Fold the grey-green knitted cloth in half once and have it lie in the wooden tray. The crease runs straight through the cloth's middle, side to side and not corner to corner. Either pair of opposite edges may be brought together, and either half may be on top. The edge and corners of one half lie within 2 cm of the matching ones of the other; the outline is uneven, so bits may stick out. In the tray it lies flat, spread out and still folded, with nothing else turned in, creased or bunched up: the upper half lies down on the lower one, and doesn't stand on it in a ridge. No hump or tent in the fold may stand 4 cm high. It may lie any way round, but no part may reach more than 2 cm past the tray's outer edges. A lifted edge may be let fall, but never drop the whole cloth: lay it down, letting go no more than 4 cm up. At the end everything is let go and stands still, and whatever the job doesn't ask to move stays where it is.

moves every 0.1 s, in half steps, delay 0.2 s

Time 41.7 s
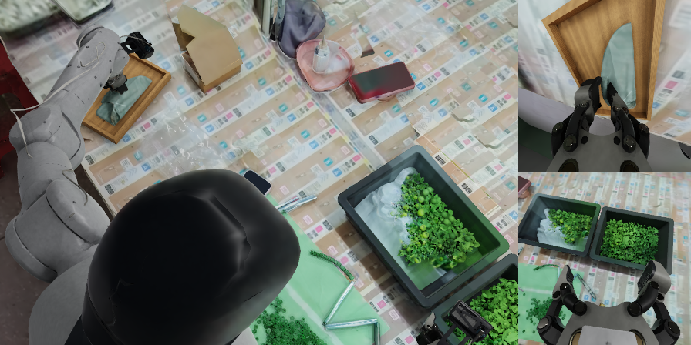C563 R597805312556559558573498432121e509801228 L411854482491596527565526428009e406763393

L500508500
L503504500
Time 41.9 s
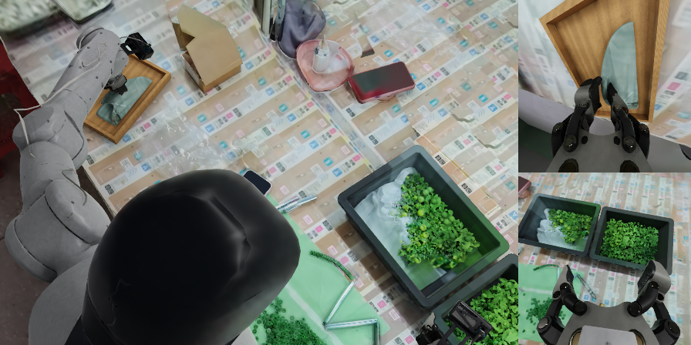C563 R597805312556559558573498432121e509801228 L411855482491596527565526428009e407764393

hold
hold
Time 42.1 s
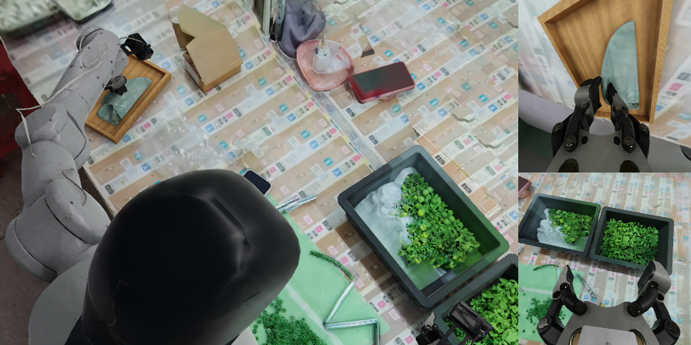C563 R597805312556559558573498432121e509801228 L411855482491596527565526428009e408764393

hold
hold
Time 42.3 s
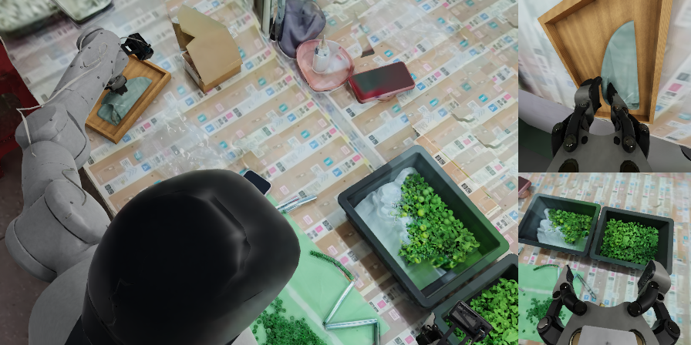C563 R597805312556559558573498432121e509801228 L411855482491596527565526428009e408764393

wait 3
L500500500498500499523
L500500500498500499523
L500500500500498500518
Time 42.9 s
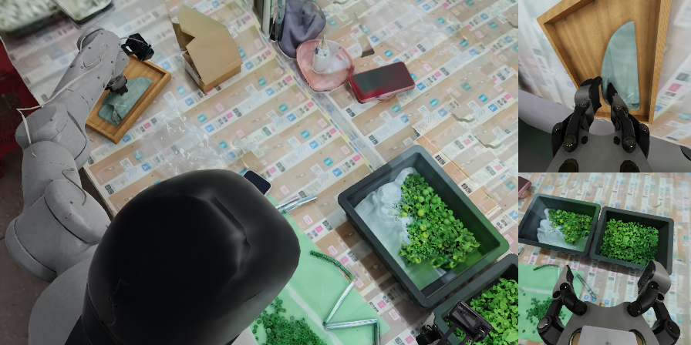C563 R597805312556559558573498432121e509801228 L411855482492596526565525428012e409764393

hold
hold
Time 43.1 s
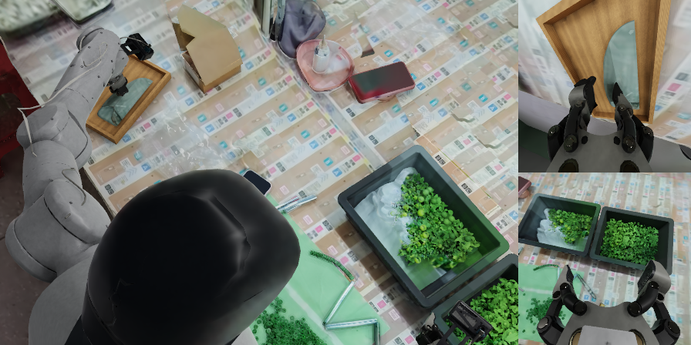C563 R597805312556559558573498432121e509801228 L411855482492596526565525429030e409763393

hold
hold
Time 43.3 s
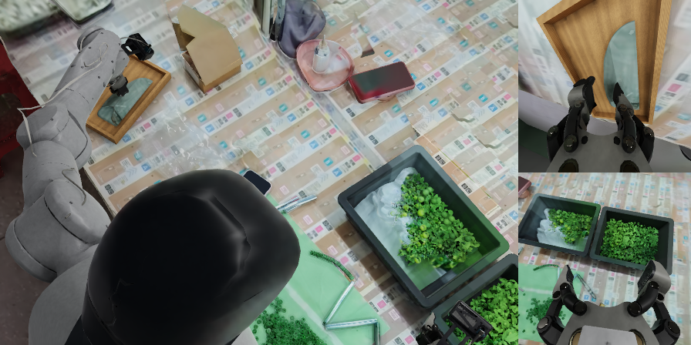C563 R597805312556559558573498432121e509801228 L411855482491596526565525428030e409764393

hold
hold
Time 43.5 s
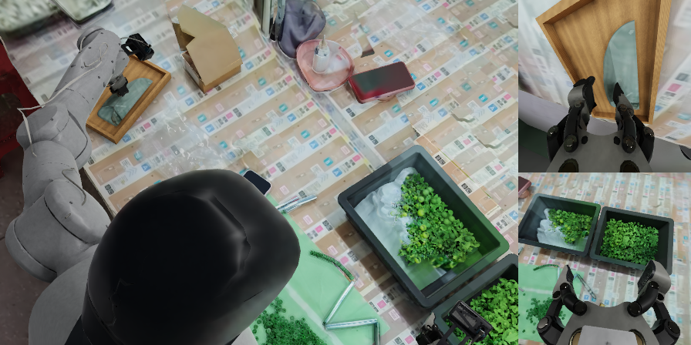C563 R597805312556559558573498432121e509801228 L411855482491596526565525428030e409764393

L500480500501500498500
L500460500504500498500
L493432505508502496500
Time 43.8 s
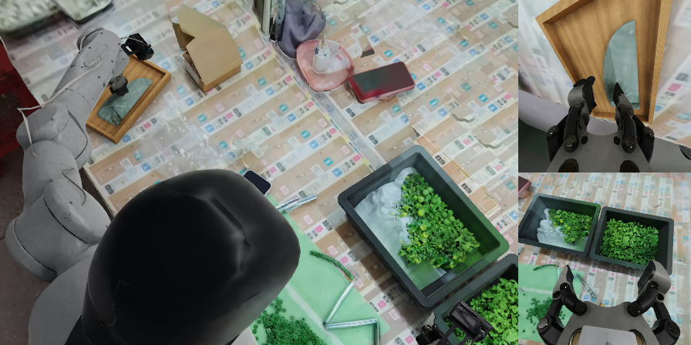C563 R597805312556559558573498432121e509801228 L412855482492596526566524429030e407763393

L495420503508502496500
L492422504510502497500
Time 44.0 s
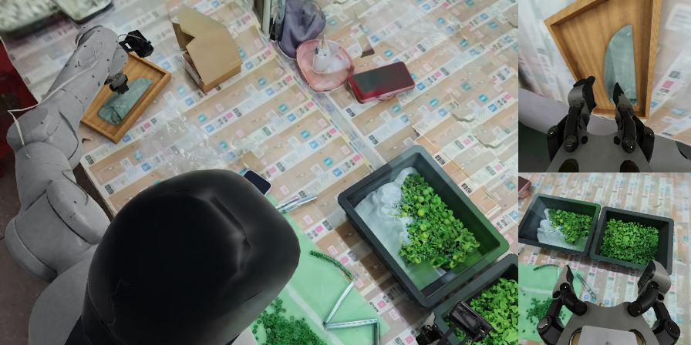C563 R597805312556559558573498432121e509801228 L412850482494596527566525429030e403762392

L496430502508502496500
L494450498
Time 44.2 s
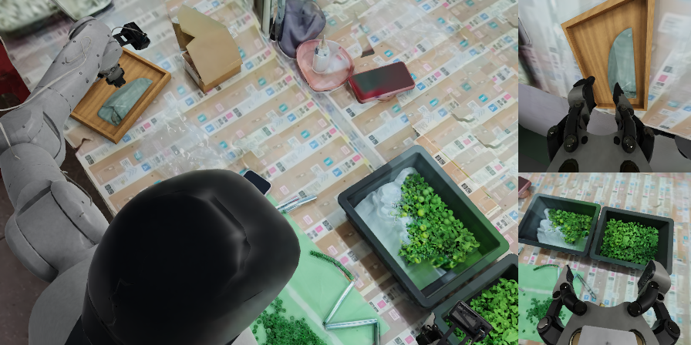C563 R597805312556559558573498432121e509801228 L412842482495595530567525430030e396760390

L496464502503500500500
L497482500
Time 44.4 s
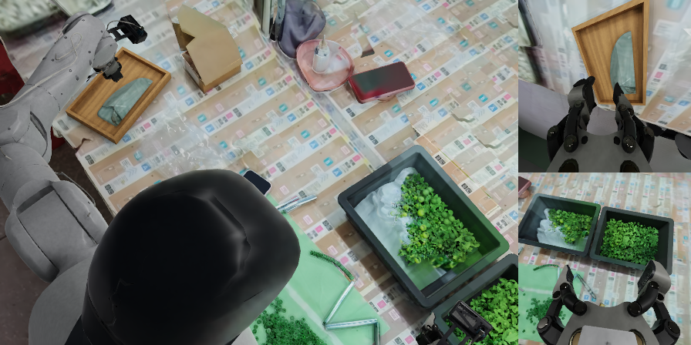C563 R597805312556559558573498432121e509801228 L411836482497595532567526430030e392757389

L497492500
hold
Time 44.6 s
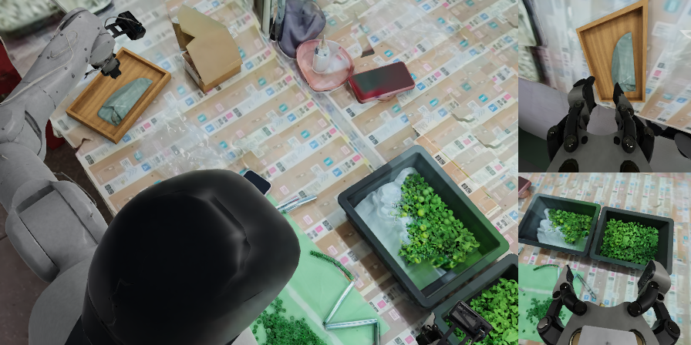C563 R597805312556559558573498432121e509801228 L411833482497594533567526430030e390756388

hold
hold
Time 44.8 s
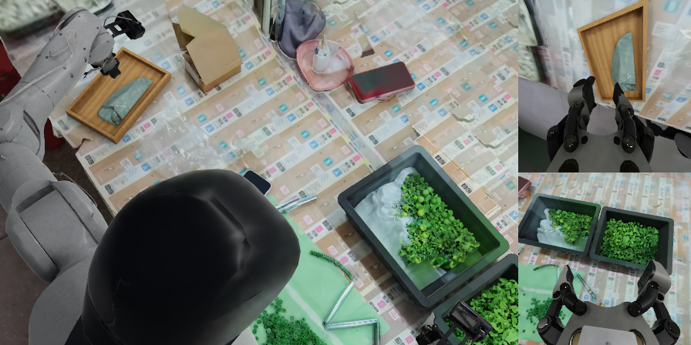C563 R597805312556559558573498432121e509801228 L411833482497594533567526430030e390755388

hold
hold
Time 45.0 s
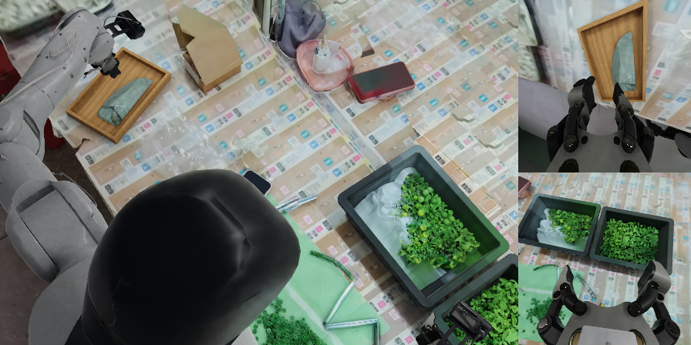C563 R597805312556559558573498432121e509801228 L411833482497594533567526430030e390755388

hold
hold
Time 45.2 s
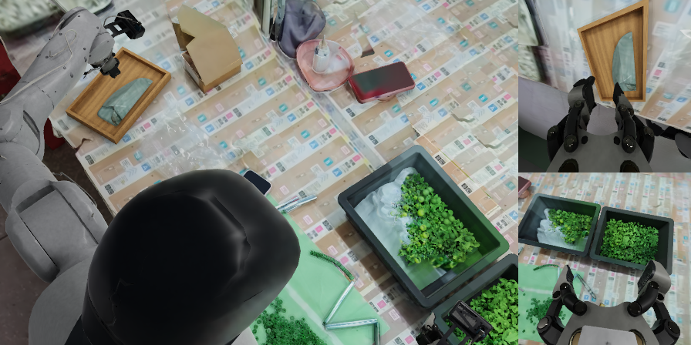C563 R597805312556559558573498432121e509801228 L411833482497594533567526430030e390755388

hold
hold
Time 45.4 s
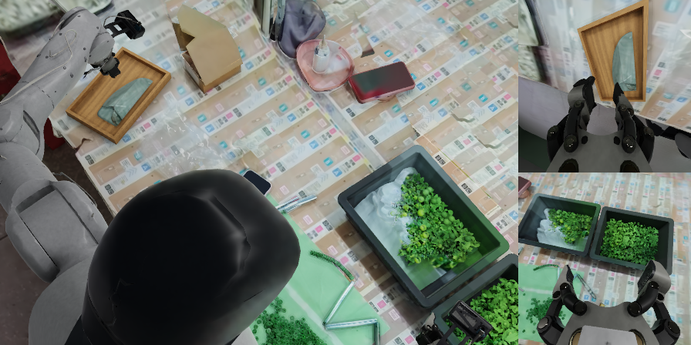C563 R597805312556559558573498432121e509801228 L411833482497594533567526430030e390755388

hold
hold
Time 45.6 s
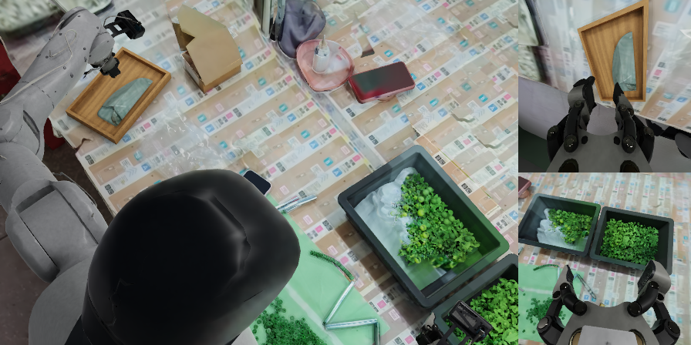C563 R597805312556559558573498432121e509801228 L411833482497594533567526430030e390755388

hold
hold
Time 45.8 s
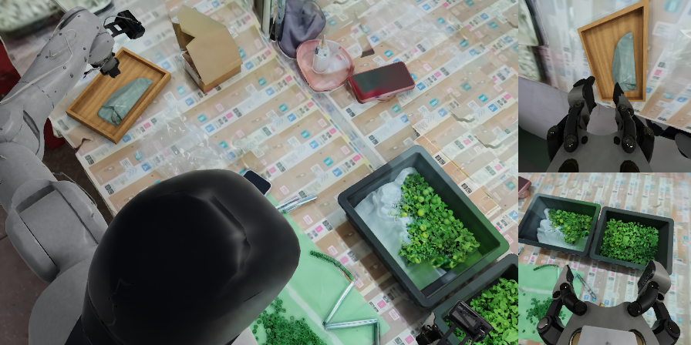C563 R597805312556559558573498432121e509801228 L411833482497594533567526430030e390755388

hold
hold
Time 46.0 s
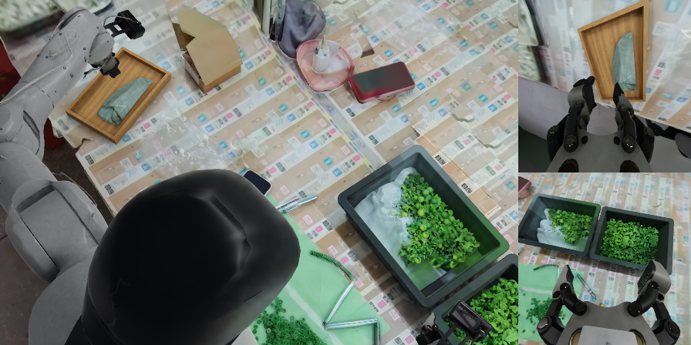C563 R597805312556559558573498432121e509801228 L411833482497594533567526430030e390755388

done
